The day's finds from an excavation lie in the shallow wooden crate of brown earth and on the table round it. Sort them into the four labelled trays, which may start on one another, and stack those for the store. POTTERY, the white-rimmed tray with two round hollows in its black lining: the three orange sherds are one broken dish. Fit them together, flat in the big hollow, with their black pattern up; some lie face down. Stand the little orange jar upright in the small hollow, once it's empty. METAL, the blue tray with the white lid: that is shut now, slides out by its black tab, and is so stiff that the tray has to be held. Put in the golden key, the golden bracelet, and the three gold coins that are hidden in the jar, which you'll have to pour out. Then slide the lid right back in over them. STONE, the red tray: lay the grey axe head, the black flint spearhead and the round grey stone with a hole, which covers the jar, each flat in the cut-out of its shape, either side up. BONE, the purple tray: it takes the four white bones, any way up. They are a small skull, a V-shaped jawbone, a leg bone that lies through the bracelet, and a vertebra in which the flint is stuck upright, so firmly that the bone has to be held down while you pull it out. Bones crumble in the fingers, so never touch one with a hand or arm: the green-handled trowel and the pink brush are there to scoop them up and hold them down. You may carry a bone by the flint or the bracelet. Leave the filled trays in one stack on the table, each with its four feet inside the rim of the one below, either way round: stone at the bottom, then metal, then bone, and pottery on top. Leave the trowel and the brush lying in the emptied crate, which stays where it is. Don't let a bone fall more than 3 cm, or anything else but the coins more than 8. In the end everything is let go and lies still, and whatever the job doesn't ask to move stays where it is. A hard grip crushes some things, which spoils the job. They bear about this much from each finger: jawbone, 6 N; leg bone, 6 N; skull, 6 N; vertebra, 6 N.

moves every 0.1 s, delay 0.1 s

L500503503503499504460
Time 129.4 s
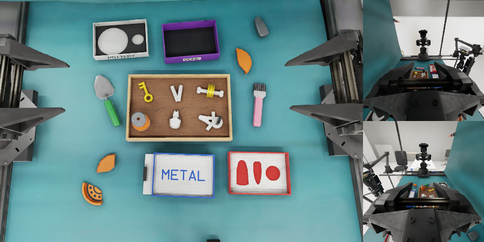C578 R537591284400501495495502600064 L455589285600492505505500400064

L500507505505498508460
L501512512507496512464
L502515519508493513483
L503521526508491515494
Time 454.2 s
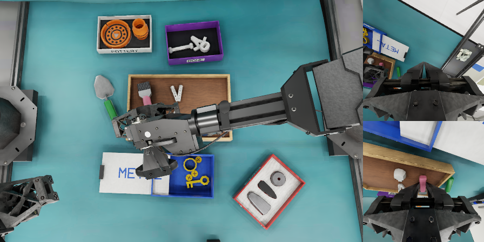C578 R477665288496593537402504479019 L433630236508599494409505459000

R499496499 L494512503505501504500
R499498500 L496513504505500504500
L498513504505499504500
L499513504505500504500
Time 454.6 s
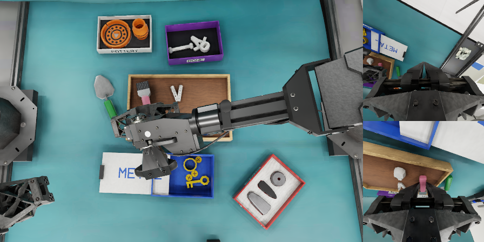C578 R476663288495593537402503479019 L431630236508600495409505460000

L499514503505500504500
L499513503505500503500
L499511503504500503500
L499508502503500502500
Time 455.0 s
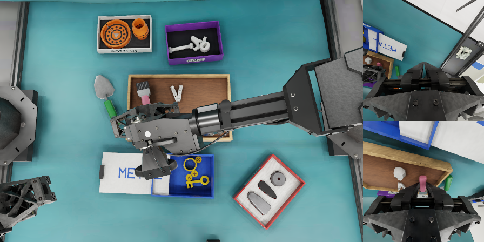C578 R476663288494593537402503479019 L431632237506600497409504460000

L499504501
hold
hold
hold
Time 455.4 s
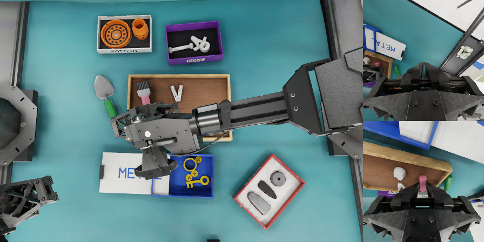C578 R476663288494593537402502479019 L431633237504600499409504460000

hold
R500502500
R500506500
R501508499
R501509500
R502509500
R503509500
R503509500
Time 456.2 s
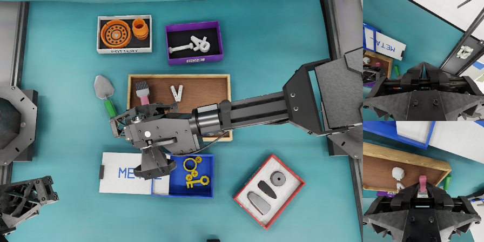C578 R476663288493593536402501479019 L431633237504600499409504460000

R504509501
R504509501
R504509501
R503507500
R502505500
R501503500
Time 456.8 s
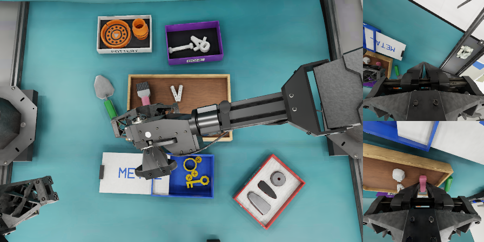C578 R476665288494593537402502479019 L431633237504600499409504460000

hold
hold
hold
R500500500500499500515
R500500500500499500515
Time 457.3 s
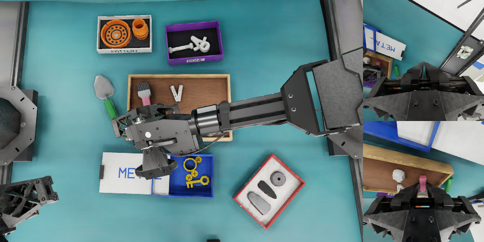C578 R476665288494593537402502479020 L431633237504600499409504460000

R500500500500500500512
hold
hold
hold
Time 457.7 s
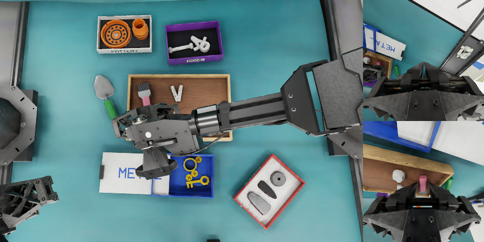C578 R477665288494593537402502479032 L431633237504600499409504460000

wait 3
R500496500
R500493500
R500482500
R499470499
R497466499
R495465498499499503500
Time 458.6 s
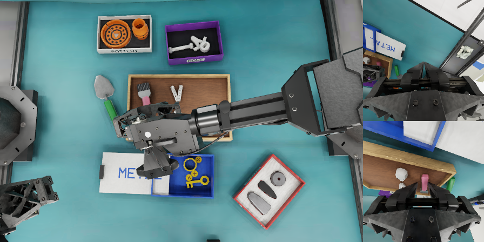C578 R478663289497593537402506479032 L431633237504600499409504460000

R495474499499500503500
R495480499499500504500
R495484500499500504500
R495484499499500504500
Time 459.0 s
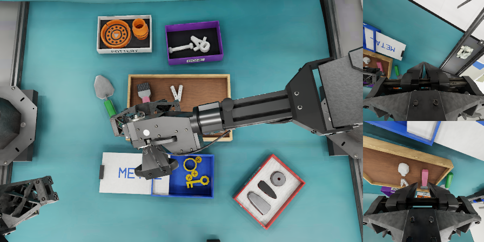C578 R478659289497593537402506479032 L431633237504600499409504460000

R496486498499500503500
R496486500499500503500
R496489500
R497493500
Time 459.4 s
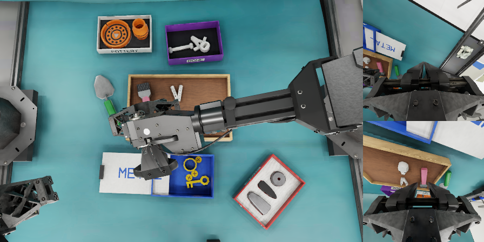C578 R477657288495593536402504479032 L431633237504600499409504460000

R499496501
R499497500
hold
hold
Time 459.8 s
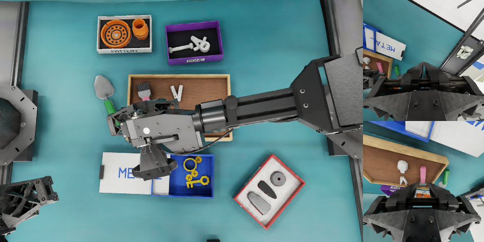C578 R477655288494593536402502479032 L431633237504600499409504460000

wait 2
R504499501500502501500 L501501502500498500528
R508499502499504501500 L503501504500495500528
R518499501497508502500 L503503507501490499520
R527500500495512502500 L505505510502485499500
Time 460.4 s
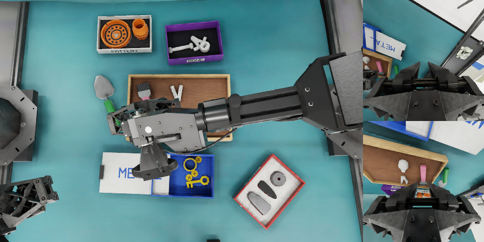C578 R478654288493593535402500481032 L431633238505600499410504457025

R536498500494516503500 L506507515503481499500
R541496499493518504500 L506509518504479499500
R530499500495512502500 L504508514504485499500
R531501500495512501500 L504508514504485499500
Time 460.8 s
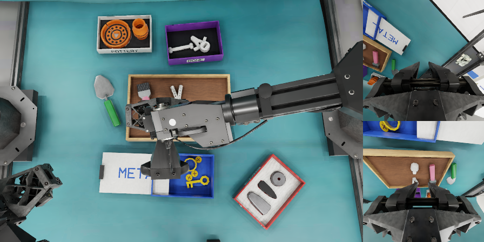C578 R488650287493595530400494499032 L433634241507600503421507439027

R538502500494516501500 L504509516504482499500
R530502501495513501500 L503508514503486500500
R531502500495513501500 L503508515503485500500
R538502501494516501500 L503509516504482499500
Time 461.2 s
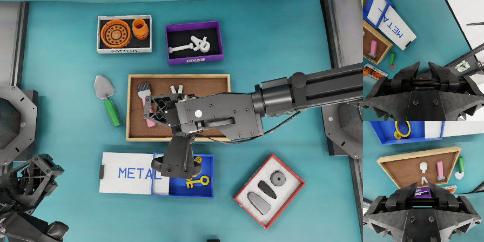C578 R497647287494597525402490514032 L434635245508599507434511426027

R530503500495513500500 L502509514504486499500
R531503500495514499500 L503509515504485499500
R538503499494517499500 L504509517504482499500
R530504500495513499500 L503507515503486500500
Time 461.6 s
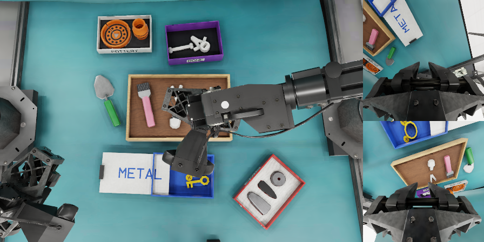C578 R507645286494598519406488531032 L435636249508599512449514415027

R531503500495513499500 L503508515503485499500
R537504499494517499500 L503509516504482499500
R530505500495513499500 L502508514503486499500
R532505499495514498500 L502508515503485499500
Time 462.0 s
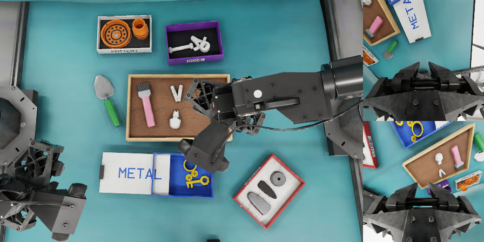C578 R517641286495599514413489547032 L436638252508598516467517407027

R538504499494517498500 L502509517504482498500
R530505500495514498500 L501508515504486499500
R533505499495514497500 L501508516504485499500
R538505498494517496500 L503508517504482499500
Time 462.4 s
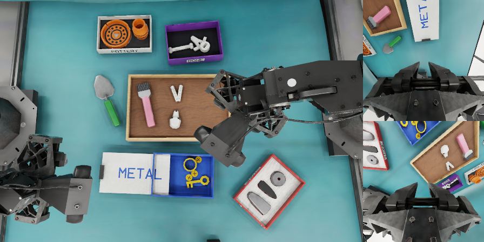C578 R527639285494599509421490561032 L437639256507598520484521403027

R531506499496513496500 L502507515504486499500
R533506499495514496500 L502508516504485499500
R538505498494517495500 L502508517504482498500
R530506499495514495500 L501507516504486499500
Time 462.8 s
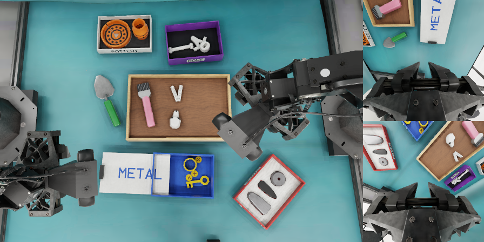C578 R537636285495600503433494574032 L438640259506597524504524403027

R528507500496513495500 L501508517504486499500
R530507499496514495500 L502509517505482498500
R527507499496512495500 L503510520505478498500
R521509499497508495500 L503509521505478497500
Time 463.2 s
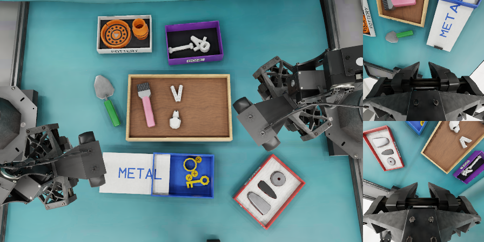C578 R546634284495600499445498583032 L439642263504596528524526407027

R513511500498505495500 L503508521506478497500
R508512500499503494500 L504508520506478496500
R505513501499503494500 L503508520506478497500
R504513501500502495500 L504508521506478496500
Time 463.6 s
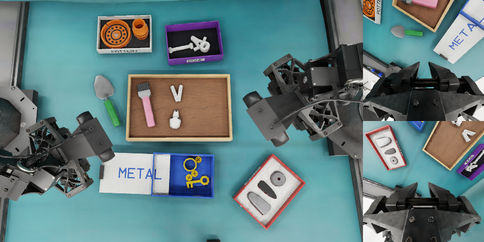C578 R549633284495600497448500586032 L439644268500594534550529419027

R504513500500502495500 L504507521506478496500
R504514500500502495500 L505506520506478496500
R503512500500501495500 L506506520506478495500
R502507500 L505506520506478495500
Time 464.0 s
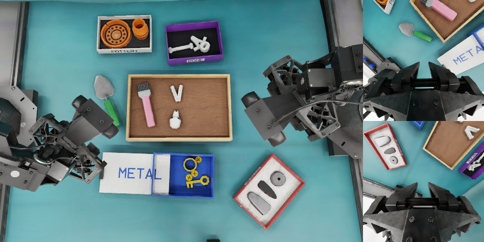C578 R550635284498600497450501586032 L440646272495592539572530437027

R501503500 L505506520506478495500
R501502500 L505506519506479495500
L505506520507478495500
L505506520507479495500
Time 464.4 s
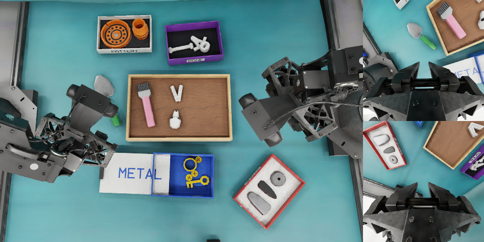C578 R550636284500600497450502587032 L442649276490590542588528461027

L504506520507479495500
L504505521508479495500
L504505520508479495500
L504505520508478495500
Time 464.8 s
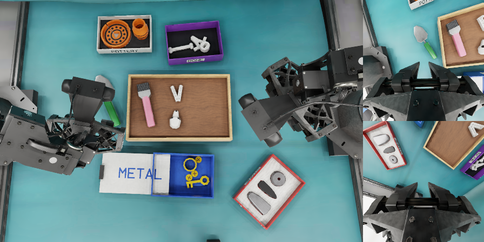C578 R550636284500600497450502587032 L444651281485588546597523487027

L504506521508478495500
L504506521508479494500
L502503515506487497500
L501502514506489497500
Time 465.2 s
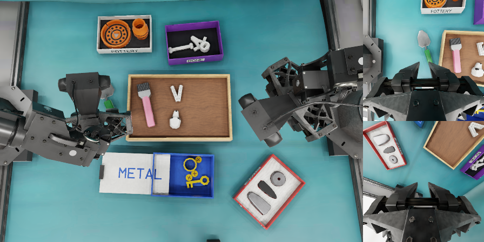C578 R550636284500600497450502587032 L446654285480585548598515514027

L500502513506488497500
L501503514505487497500
L499501512504491499500
L499501511504492499500
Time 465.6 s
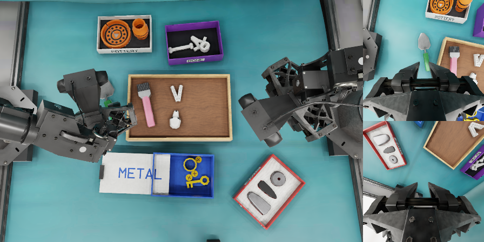C578 R550636284500600497450502587032 L448655287477584550596510528027

L500501511505492498500
L500501512505490498500
L499500511504493499500
L498500510503494499500
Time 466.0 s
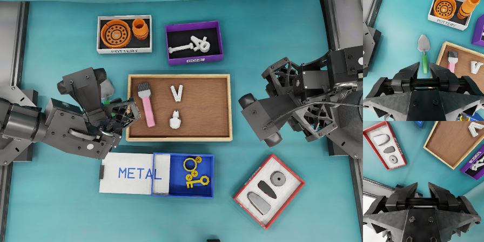C578 R550636284500600497450502587032 L449656289475582550593506537027

L498500508503495499500
L498499507502496500500
L497499506
L497499505
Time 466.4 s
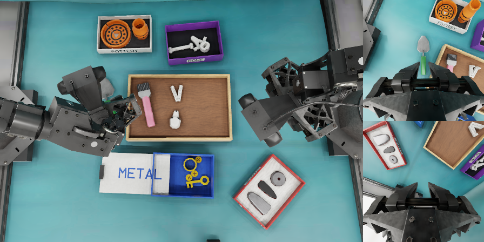C578 R550636284500600497450502587032 L449656290474582551591504541027

L496499505
L496499505
L497499504
L497499503
L498499502
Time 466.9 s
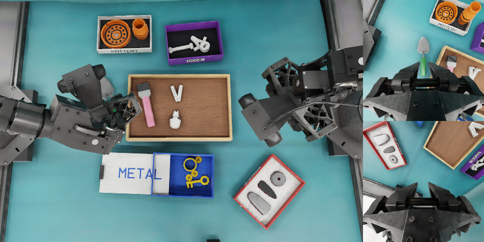C578 R550636284500600497450502587032 L449656291472582551591504542027

hold
hold
hold
hold
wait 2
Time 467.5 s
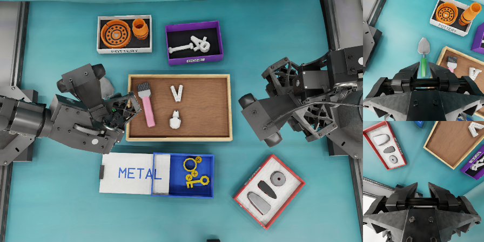C578 R550636284500600497450502587032 L448656291472581551591505542027

hold
L500503500
L499507501500501499500
L498511503500502499500
L498513504
L498513503
L498511502
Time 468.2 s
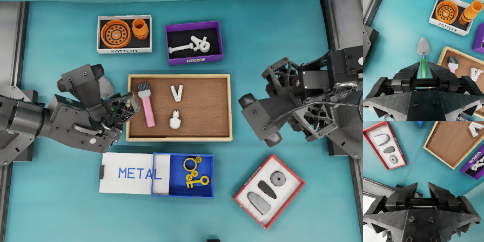C578 R550636284500600497450502587032 L448659292474582552591503541027

L497511502
L497511502
L498512503
L498510502
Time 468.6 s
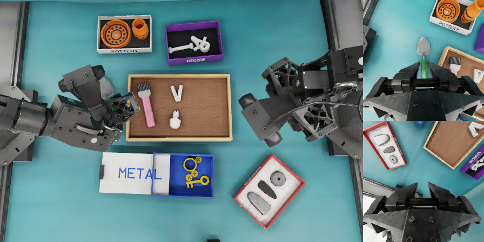C578 R550636284500600497450502587032 L448661293474582552591503541027

L498509502
L498509501
L498507501
L498506501
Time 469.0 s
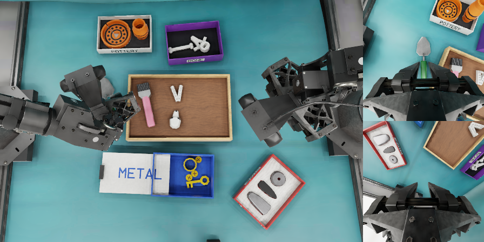C578 R550636284500600497450502587032 L447663293475582552591503541027

L499504500
L499505500
L499504500
L499504500
L499503500
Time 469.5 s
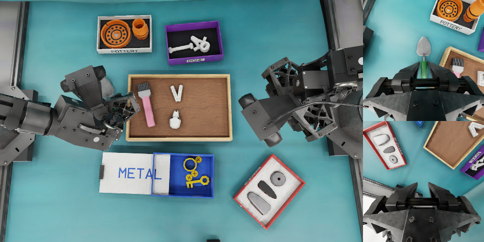C578 R550636284500600497450502587032 L447664294474581552591503541027

hold
hold
hold
hold
L500500500500500500472
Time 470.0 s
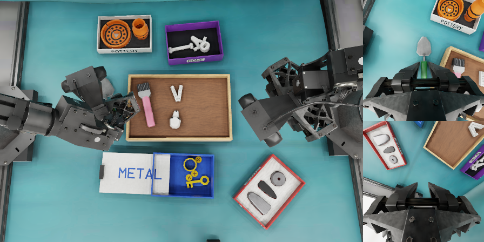C578 R550636284500600497450502587032 L447664294474581552591504541027

L500500500500500500472
L500500500500500500482
L500500500500500500482
L500500500500500500482
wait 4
L500496500
L501491500
L500478500
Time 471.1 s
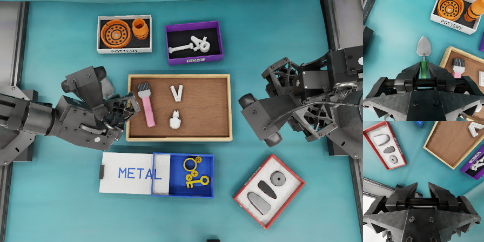C578 R550636284500600497450502587032 L447664294473581552591504541018

L501465499
L504450499
L505442499
L511445497496502498490
